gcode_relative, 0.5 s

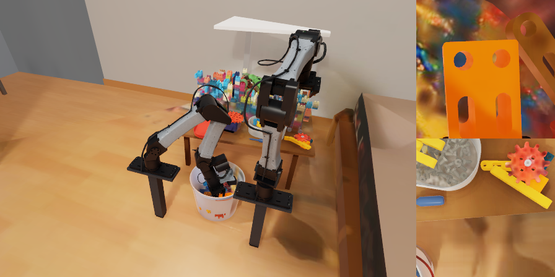R 279 -273 603, 47 0 -88, 0 -100 0, 98. L 124 -36 96, 6 -38 -92, -84 -53 16, 32. Camera -661 -246 998, 77 27 -57, 33 -94 0

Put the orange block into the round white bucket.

T2 G91 G1 X-0.1 Y0.4 Z-0.4 A0.0 B0.0 C0.0 S44.8
